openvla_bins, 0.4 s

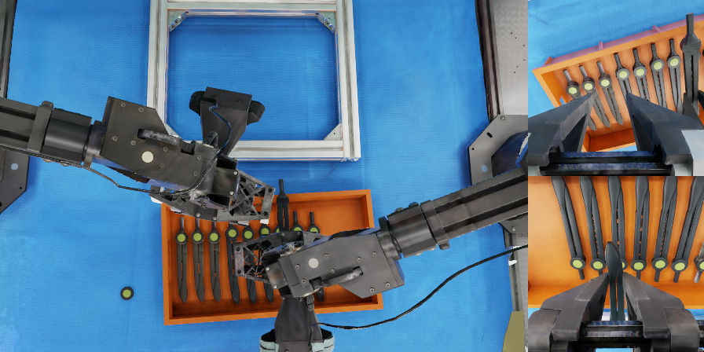R 34 112 706, -2 7 100, -100 4 -2, 12. L -65 41 665, 0 21 98, 98 19 -4, 30. Camera 787, 4 -19 -98

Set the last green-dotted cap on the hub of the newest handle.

170 147 130 128 128 126 0 108 144 124 138 141 183 122
